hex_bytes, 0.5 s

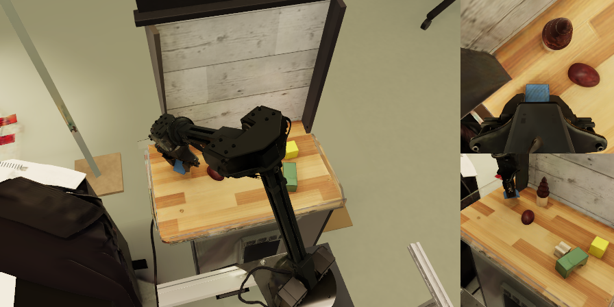R -108 702 454, 9 98 15, 91 -2 -42, 29. Camera 744, 0 83 56, 100 0 0

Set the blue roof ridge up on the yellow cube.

94CA6679E83780861EA88
